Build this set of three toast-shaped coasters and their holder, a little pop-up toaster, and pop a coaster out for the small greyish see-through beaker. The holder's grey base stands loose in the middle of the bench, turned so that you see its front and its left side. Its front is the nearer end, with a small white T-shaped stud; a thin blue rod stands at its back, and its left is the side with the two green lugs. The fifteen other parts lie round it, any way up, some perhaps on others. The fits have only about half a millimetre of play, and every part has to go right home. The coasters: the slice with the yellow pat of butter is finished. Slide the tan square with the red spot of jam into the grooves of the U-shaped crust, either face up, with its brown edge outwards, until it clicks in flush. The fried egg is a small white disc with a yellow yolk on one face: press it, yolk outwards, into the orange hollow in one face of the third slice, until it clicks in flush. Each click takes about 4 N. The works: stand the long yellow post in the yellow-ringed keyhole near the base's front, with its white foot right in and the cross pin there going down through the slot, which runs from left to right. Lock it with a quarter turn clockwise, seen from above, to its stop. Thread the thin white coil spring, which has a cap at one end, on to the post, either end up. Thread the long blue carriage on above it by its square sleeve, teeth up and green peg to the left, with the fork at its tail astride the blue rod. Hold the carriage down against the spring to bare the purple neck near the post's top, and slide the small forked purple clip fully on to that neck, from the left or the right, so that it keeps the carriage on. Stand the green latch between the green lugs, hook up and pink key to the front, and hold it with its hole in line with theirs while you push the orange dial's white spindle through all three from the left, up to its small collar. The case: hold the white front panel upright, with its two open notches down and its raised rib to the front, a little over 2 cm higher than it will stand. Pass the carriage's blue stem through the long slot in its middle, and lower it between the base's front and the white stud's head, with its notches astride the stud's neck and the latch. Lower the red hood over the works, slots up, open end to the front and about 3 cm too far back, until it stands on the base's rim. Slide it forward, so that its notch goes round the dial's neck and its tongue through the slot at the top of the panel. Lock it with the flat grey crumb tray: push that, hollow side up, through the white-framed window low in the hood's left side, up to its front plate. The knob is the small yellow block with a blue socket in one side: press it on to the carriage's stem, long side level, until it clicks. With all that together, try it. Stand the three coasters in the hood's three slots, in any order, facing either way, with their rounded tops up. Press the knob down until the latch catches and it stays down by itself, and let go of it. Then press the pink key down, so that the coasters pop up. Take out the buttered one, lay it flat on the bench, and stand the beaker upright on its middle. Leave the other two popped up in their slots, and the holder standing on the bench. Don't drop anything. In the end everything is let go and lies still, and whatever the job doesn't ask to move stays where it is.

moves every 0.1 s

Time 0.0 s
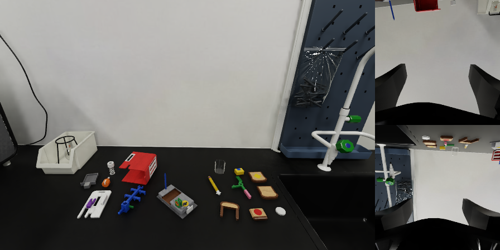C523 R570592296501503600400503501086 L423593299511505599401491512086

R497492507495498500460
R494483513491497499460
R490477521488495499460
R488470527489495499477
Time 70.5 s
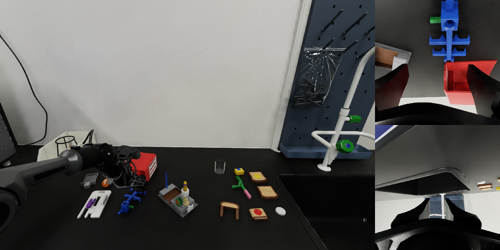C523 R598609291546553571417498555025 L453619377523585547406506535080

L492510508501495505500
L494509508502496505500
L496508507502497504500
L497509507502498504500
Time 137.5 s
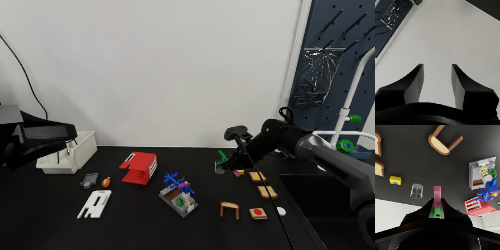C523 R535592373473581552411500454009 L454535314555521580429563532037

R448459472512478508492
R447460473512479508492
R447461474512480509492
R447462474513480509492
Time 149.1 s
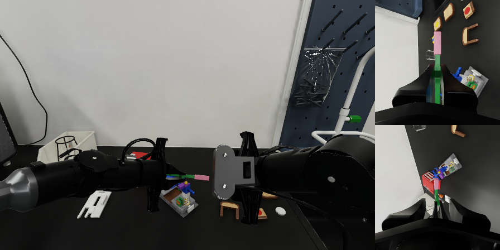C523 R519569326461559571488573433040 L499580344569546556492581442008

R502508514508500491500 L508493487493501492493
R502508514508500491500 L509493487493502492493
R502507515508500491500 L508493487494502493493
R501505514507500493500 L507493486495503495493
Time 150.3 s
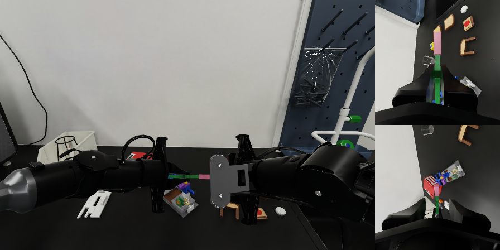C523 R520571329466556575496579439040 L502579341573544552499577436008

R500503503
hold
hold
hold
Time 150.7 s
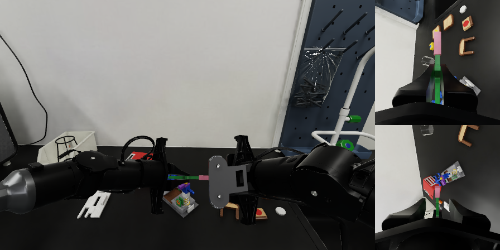C523 R519572330466557575496579439040 L502579341573544552499577436008

hold
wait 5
R497505508
R493511516501501500500
R491514520
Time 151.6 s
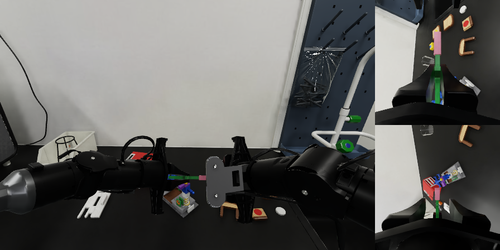C523 R518574333467557575497579439040 L502579341573544552499577436008

R490513519
R493510515
R494507512
R495504511
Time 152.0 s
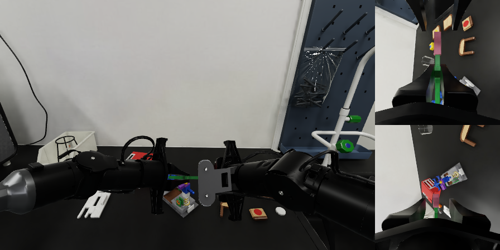C523 R516580338467557575497579438040 L502579341573544552499577436008

R495503511
R495502510
R496499509
R496497508
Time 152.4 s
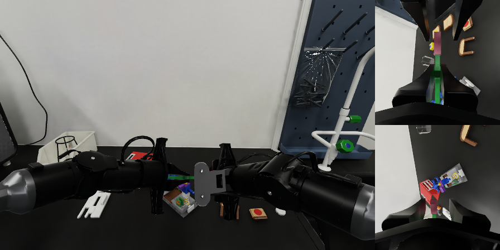C523 R515583341468558575498578438040 L502579341573544552499577436008

R496496507
R496496507
R497496507
R498495505
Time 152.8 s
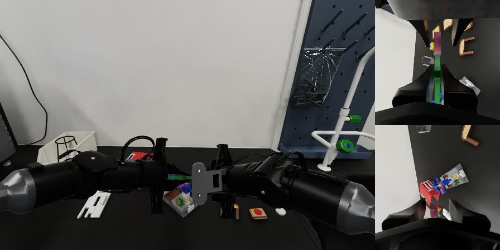C523 R514585343468558575498578438040 L502579341573544552499577436008

R499493502
R499491501
R499490500
R499491500
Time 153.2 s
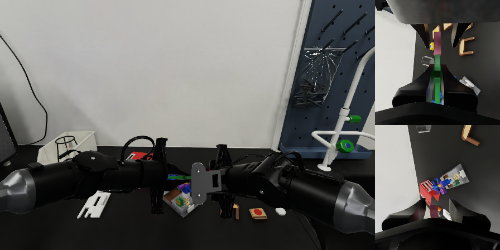C523 R513585343468558575497578438040 L502579341573544552499577436008

R500491500
R500492499
R500493499
R500494499
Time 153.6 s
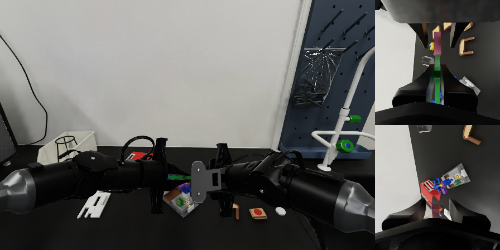C523 R513584344468557575496579438040 L502579341573544552499577436008

R500495499
R500496499
R500497499
hold
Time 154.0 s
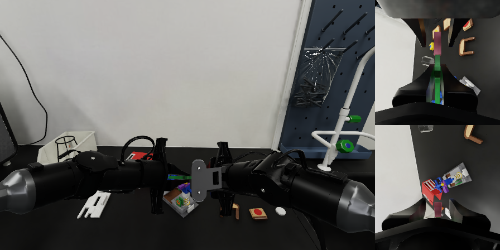C523 R513583344467557576496579439040 L502579341573544552499577436008

hold
hold
R500501500499500500460
R500501500499500500460
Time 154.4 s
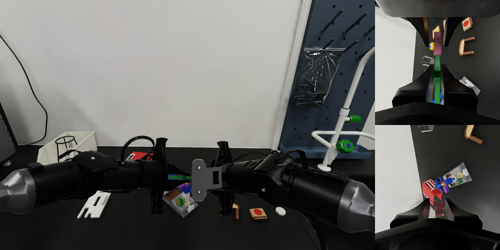C523 R513583344467556576496579439026 L502579341573544552499577436008

R500501500500500499475
R501501500500500499490
R500502500499500500490
R500501500500500500490
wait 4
L501500500499500500514
L500501500499500500514
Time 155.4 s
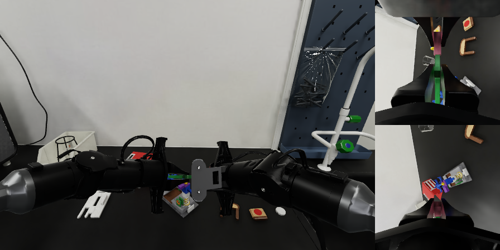C523 R513583343467556576496579439011 L502578341573544553499577436010

L500500500500500500511
hold
hold
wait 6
L488494494
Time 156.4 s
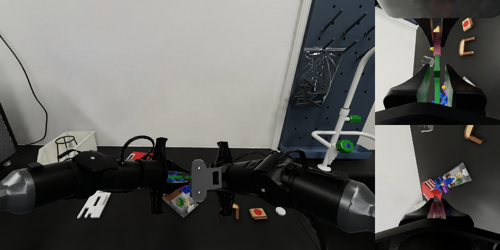C523 R513583343467557576496579439011 L502579340573544552499577436020

L476489487
L479490487
L472493493499497500522
L465497498498494501522
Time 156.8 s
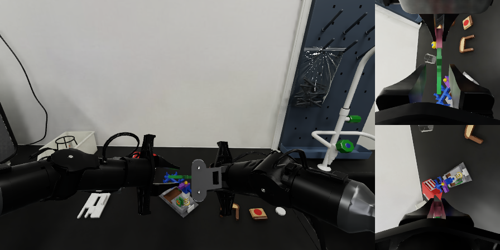C523 R513583343467556576496579439011 L494574337572543553500577437036

L469500501498494501512
L469506510501494504500
L468512518503493507500
R500500499 L474513517503494508500
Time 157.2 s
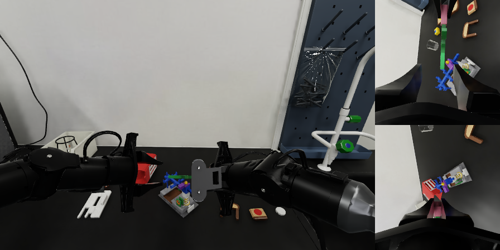C523 R513583343467556576496579439011 L484575340567545559503578437043

R500501499 L475512518508496512500
R500500500 L474513521512496516500
R498499499499501501490 L471515524514497520500
R496499499498501502490 L468517527514496522500
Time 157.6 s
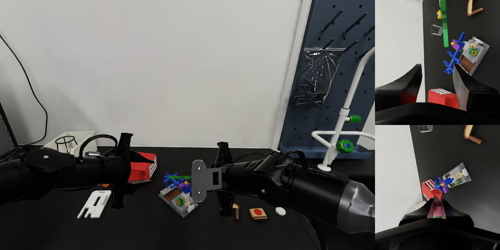C523 R513583343467557576495579439011 L477577345559547566492585448043

R494502497495503506490 L466519529514496523500
R492504496492504509490 L465520531513496524500
R492509496489506510490 L464521533513496525500
R493514496487507510490 L463521534512496525500
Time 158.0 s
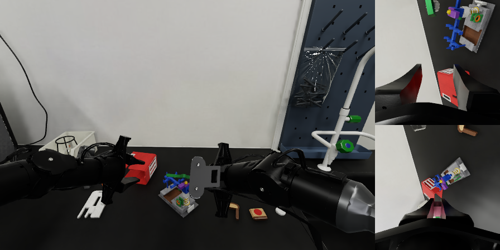C523 R511584343466558574486574435011 L467583353546550573472587459043

R496520497486507509490 L462519535512497526500
R497523496485507508490 L461517536513497526500
R499517497489505506490 L471510527510498519500
R501519497489506505490 L471508527510498520500
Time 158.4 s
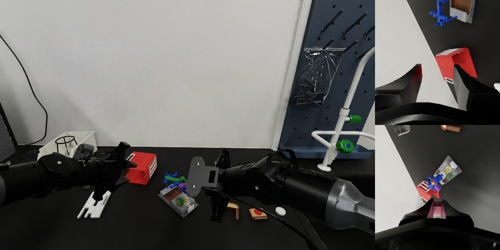C523 R510588342465563569476566428011 L459589361536552577456583465043

R502523497487507505490 L468509530511499522500
R502521497489506504490 L473505526510499518500
R503525496487506504490 L470506528510499520500
R503527495486507504490 L468507531510498521500
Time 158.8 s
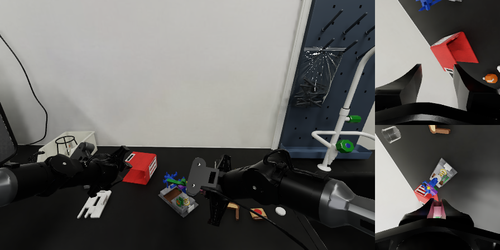C523 R511591342466567566469559425011 L452593367529553580442576471043

R503523496488506504490 L473504526509498518500
R504526495487507504490 L470505527510499521500
R504528495486507504490 L467505530511500523500
R503523495488506503490 L473500526510500519500
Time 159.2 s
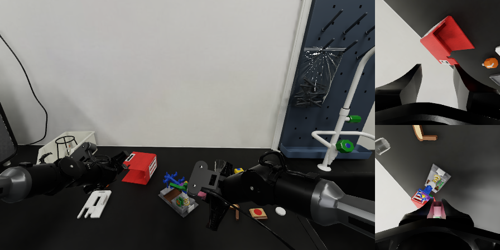C523 R511598341467572561460548422012 L444599374519554582427564475043

R504525494487506503490 L470501527510501521500
R505527494486508504490 L468502529511502524500
R506530493484509505490 L465504533512503528500
R506531493483510505490 L463506534512503529500
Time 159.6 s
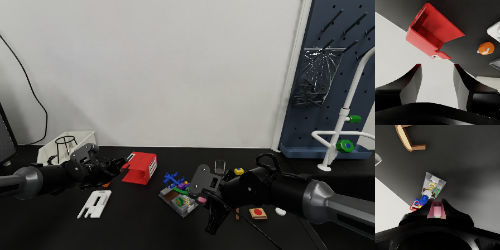C523 R513604341468577556452538421012 L436606381511553584415549481043

R505530492483510505490 L465504533512504529500
R505529492484510506490 L466502532512505529500
R505528492484510506490 L468499531513506530500
R505526491484511506490 L470497530513506530500
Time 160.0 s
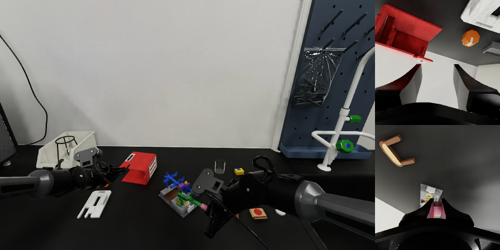C523 R514610341469581550442525423012 L427614389504552585404525489043

R504522491484511507490 L473496529513506527500
R503519491485510507490 L475494527512505524500
R502516490487507505490 L480489522511503518500
R501513490489505504490 L484487519510502512500
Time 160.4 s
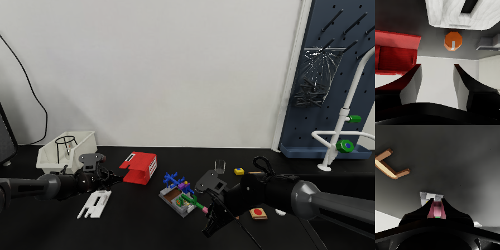C523 R515614342469583546433515428012 L421621394500551586400506496043

R500511490490504504490 L487485517509501508500
R500510490490504503490 L488484516509499505500
R500509490491503503490 L489483515509499505500
R500509490491503502490 L490482514509500505500
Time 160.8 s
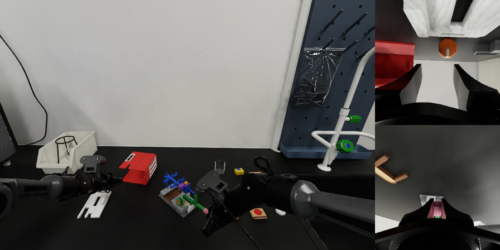C523 R515614342469584544429510430012 L419624396499552585400504496043

R500508490492502503490 L490481513509499504500
R499508490492502503490 L490481513509499504500
R499508490492502503490 L491481513510499504500
R499508490492501502490 L492479513510500505500
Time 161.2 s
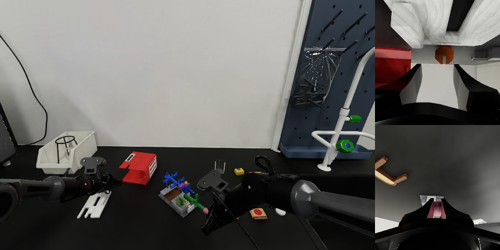C523 R515614342468584544427507432012 L418627397498553585400504495043

R499508490493501501490 L492476512510500504500
R499508490493500500490 L493473511510500504500
R499507490494500501490 L494472511510500504500
R499505491495499501490 L495472510510500504500
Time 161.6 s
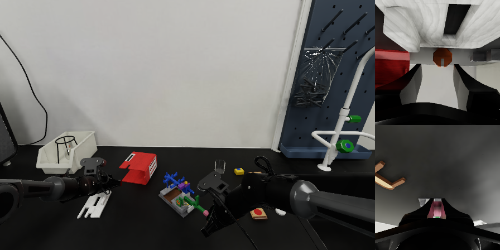C523 R515616341467585541426504432012 L418627397498552585400504495043

R499503494497500500490 L495473510510500504500
R500502497 L495476509509500504500
R501501499 L496480506507500503500
R500501499 L498485504505500502500
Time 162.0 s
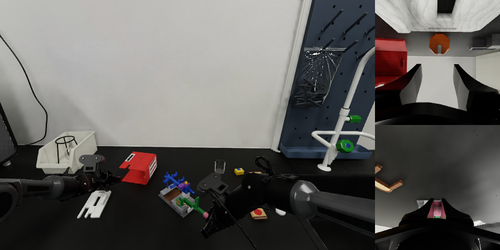C523 R515616340467586539426502432012 L416623399496547588400501495043

L499491502
L500496501
hold
hold
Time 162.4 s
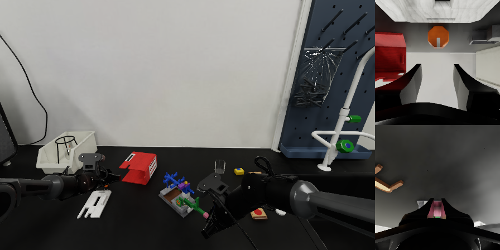C523 R515616340468586539427503432012 L416621400496545589400500495043

hold
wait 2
R495501506
R490501513
R487500518
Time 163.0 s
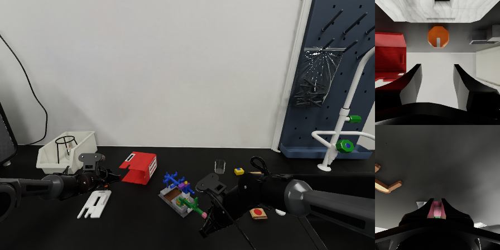C523 R514618341468587538426503432012 L416621400496545589400500495043

R487498519
R490497515
R491496512
R493495511
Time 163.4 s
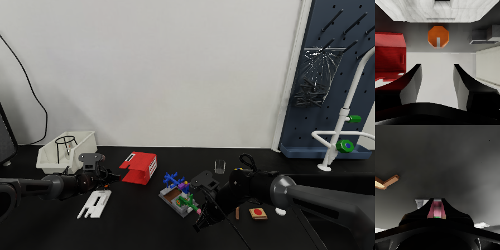C523 R511619346468587538426503432012 L416621400496545589400500495043

R493494510
R494494510
R494494510
R494493510
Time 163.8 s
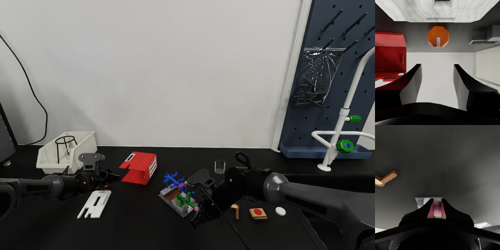C523 R509620348468587538426503432012 L416621400496545589400500495043

R495493508
R496492505
R498491503
R498491503
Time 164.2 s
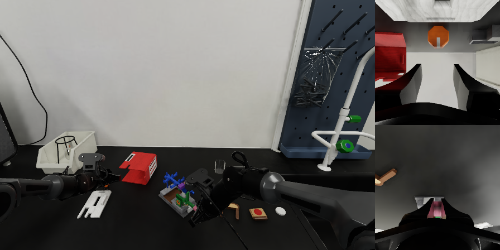C523 R508620349469587537426502432012 L416621400496545589400500495043

R499491503
R499491503
R499493502
R499494501
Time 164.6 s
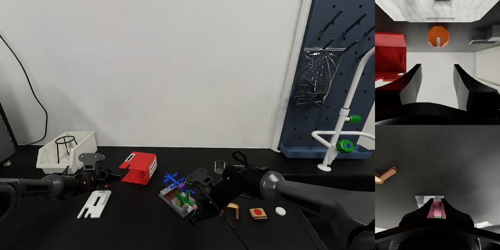C523 R508619350468587538426503432012 L416621400496545589400500495043

R500495501
R500495501
R500496501
R500496500
R500498500
hold
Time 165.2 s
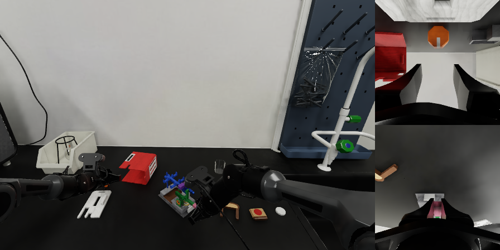C523 R508618350468586539427503432012 L416621400496545589400500495043

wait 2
R500503500
R500505500
R500505500
R500505500
R500505500
R500505500
R500504500
R500503500
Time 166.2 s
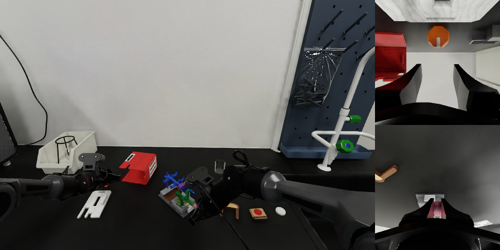C523 R508619350468586539426503432012 L416621400496545589400500495043

R500502500
hold
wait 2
R500502501
R500503501
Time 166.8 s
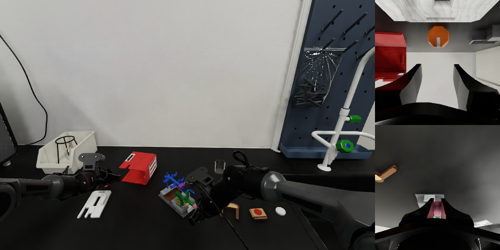C523 R508619350468586539426503432012 L416621400496545589400500495043

R500504502500499500490
R500504502
R501504501
R502504501
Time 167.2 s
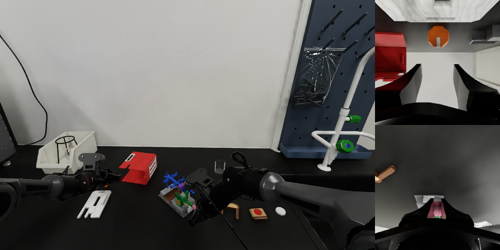C523 R508620350467586539427503431012 L416621400496545589400500495043

R502504501
R502504501
R501504501
R501505501
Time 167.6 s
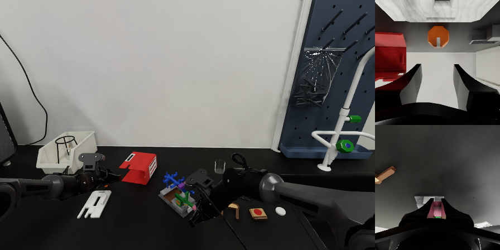C523 R508621350467586539427503432012 L416621400496545589400500495043

R500506501
R499508500
R499508501
R499507501
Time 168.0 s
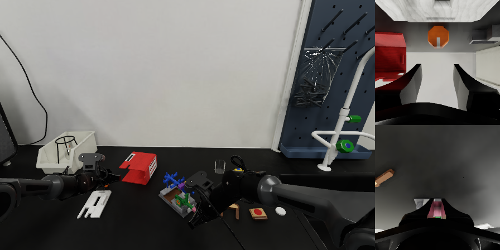C523 R507623351467586539427503432012 L416621400496545589400500495043

R498506502
R497505503
R496504503
R494502505
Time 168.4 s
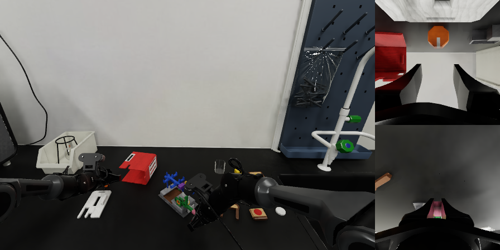C523 R507626351468587538427503432012 L416621400496545589400500495043

R493500506
R492498507
R493498506
R493499506
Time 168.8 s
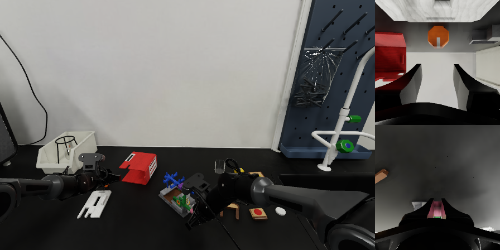C523 R505626353467586538427503431012 L416621400496545589400500495043

R494499505
R494499505
R495499504
R495499504
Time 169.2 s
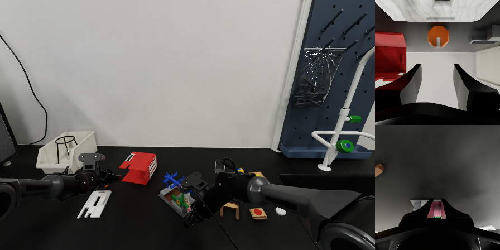C523 R504627354467586539427503432012 L416621400496545589400500495043

R495499504
R495500504
R497500502
hold
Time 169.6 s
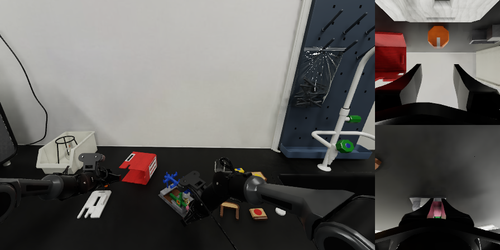C523 R502627356467586540427503432012 L416621400496545589400500495043

hold
hold
R501499498
R502499497
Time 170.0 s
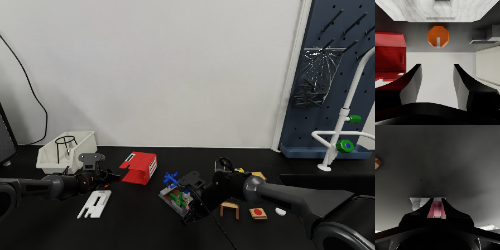C523 R502627356467586539427503432012 L416621400496545589400500495043

R502499497
R502500497
R502500497
R502500497
R502500497
R502500497
R502500497
R502500497
R502500497
R501500498
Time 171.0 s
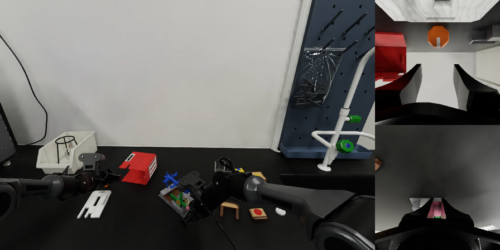C523 R503627356467586539427503432012 L416621400496545589400500495043

hold
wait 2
L500509500
L500515500
L500519500
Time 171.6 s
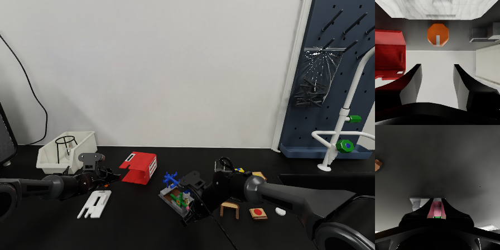C523 R503627355467586539427503432012 L416621401496543590400500495043

L501524499
L502525498
L502523497
L502518497
